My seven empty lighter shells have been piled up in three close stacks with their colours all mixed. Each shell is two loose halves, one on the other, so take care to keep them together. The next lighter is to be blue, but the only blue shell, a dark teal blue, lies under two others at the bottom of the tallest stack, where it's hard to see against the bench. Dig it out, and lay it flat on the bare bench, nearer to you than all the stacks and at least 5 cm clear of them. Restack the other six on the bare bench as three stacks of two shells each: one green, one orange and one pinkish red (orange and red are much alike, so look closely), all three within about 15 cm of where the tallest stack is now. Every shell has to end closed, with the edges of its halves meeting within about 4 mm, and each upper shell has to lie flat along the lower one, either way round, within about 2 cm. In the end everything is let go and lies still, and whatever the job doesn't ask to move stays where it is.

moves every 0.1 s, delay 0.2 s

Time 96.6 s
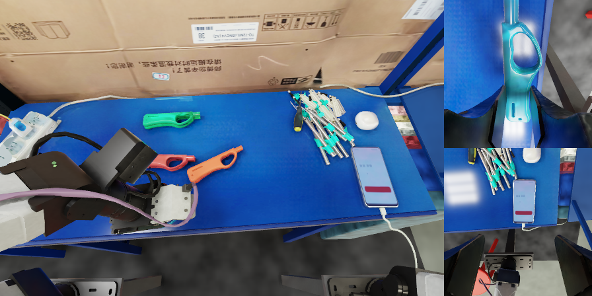C564 R590564307501587550600499501087 L462634274530595502507500400028

L498506505
L497508503501498502500
L498507502
L499503504
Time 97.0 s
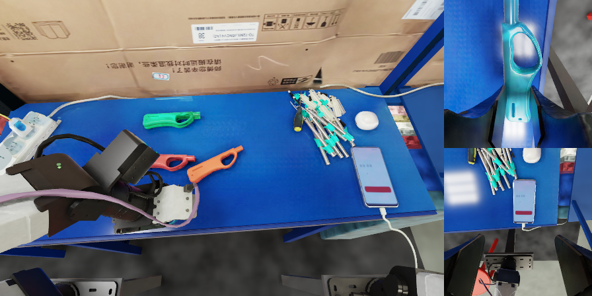C564 R590564307501587550600499501087 L462636274529596502507499400028

L499501504
L499499504
L499500504
L499500504
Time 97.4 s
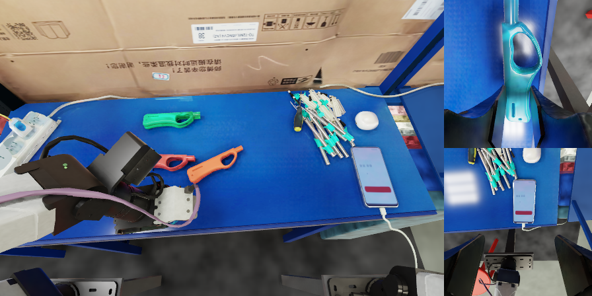C564 R590564307501587550600499501087 L462637274529596501507499400028

L498500503
L498499503
L498499503
L498499503
L498499503
L498499503
L498499503
L499499503
L499499504
L499498504
L499498504
L499498503
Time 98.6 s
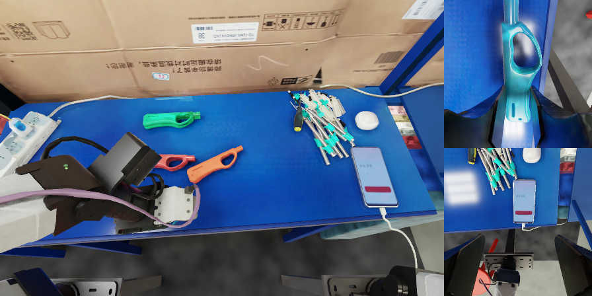C564 R590564307501587550600499501087 L462637274529596501507499400028

L499498503
L498500503
L498501504
L498501503
L499501504
L499500504502499500524
L499500504502499500524
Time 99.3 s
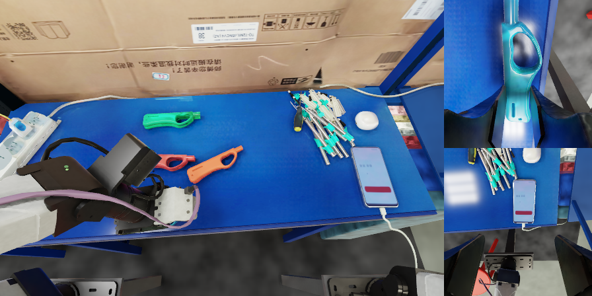C564 R590564307501587550600499501087 L462638274529596501507499400028

L499500503501499501518
L498500503
L498500503
L498500503
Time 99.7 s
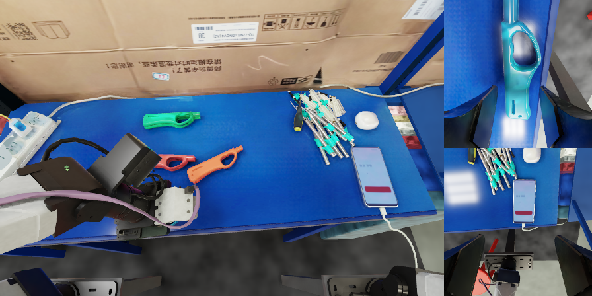C564 R590564307501587550600499501087 L462638275530596502507500400052

L498499503
L499488504503499500500
L500476504504499498500
L501466505505499498500
L501460506505499498500
L491456503503499499506
L480454499501499501506
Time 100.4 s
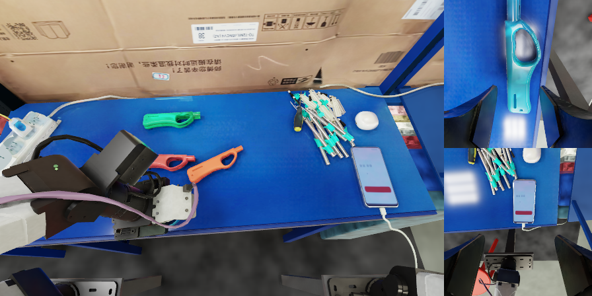C564 R590564307501587550600499501087 L463632276532594505507503400052

L467457496501500502520
L461463493500502502517
L460471489499503502510
L459478488498504502507
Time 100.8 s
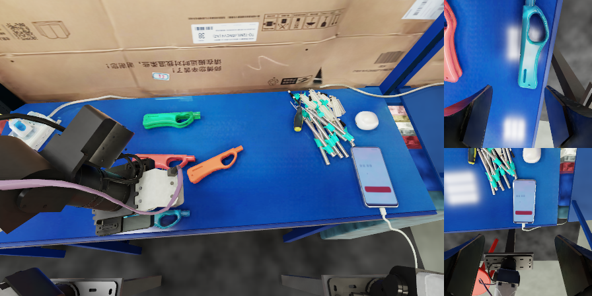C564 R590564307501587550600499501087 L455620278532594510512507401073

L460481489498506501506
L462483490499506500500
L476486491499508499500
L482488491500509499500
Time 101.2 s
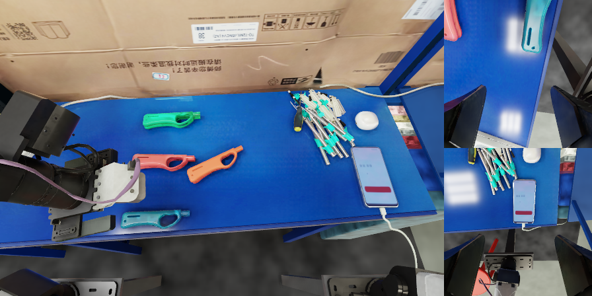C564 R590564307501587550600499501087 L440616277528595510516505401079

L484490493500508499500
L482490495501506498500
L485490496501505498500
L492490496501506498500
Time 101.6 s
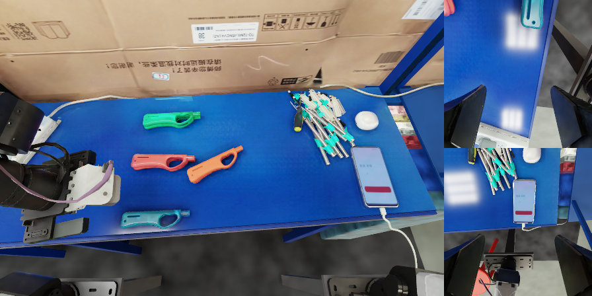C564 R590564307501587550600499501087 L433615276528596508513504401079

L497494496500506498500
L499497496499505498500
L499499496498503497500
L499502496497503497500
